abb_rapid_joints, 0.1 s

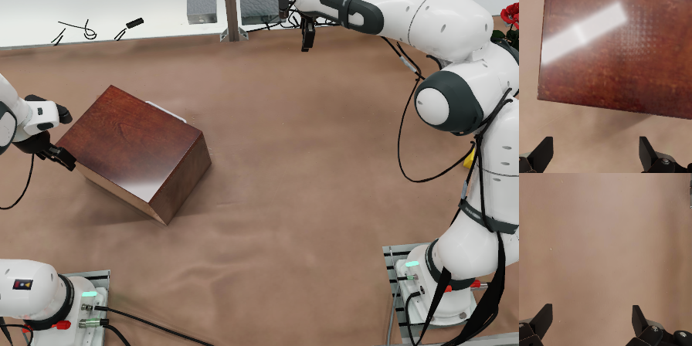R joints 17 35 10 -70 -6 109 -58, 679 -221 269, 4 4 -100, 99 -9 4, 88. L joints -6 -33 2 -157 3 121 22, 338 496 234, -2 0 -100, -47 -88 1, 88. Camera -146 -16 1102, 42 -3 -91, -9 -100 -1
T_ROB_R: MoveAbsJ [16.9,35.2,10.4,-70.0,-5.6,108.6,-58.1], vmax, fine, tool0;
T_ROB_R: g_MoveTo 88.1;
T_ROB_L: MoveAbsJ [-5.7,-32.5,1.6,-157.1,2.5,121.2,21.9], vmax, fine, tool0;
T_ROB_L: g_MoveTo 88.4;

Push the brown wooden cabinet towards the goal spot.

T_ROB_R: MoveAbsJ [18.6,41.0,11.2,-63.8,-7.9,109.0,-63.8], vmax, fine, tool0;
T_ROB_L: MoveAbsJ [-6.3,-35.6,2.2,-162.1,3.5,124.8,25.1], vmax, fine, tool0;
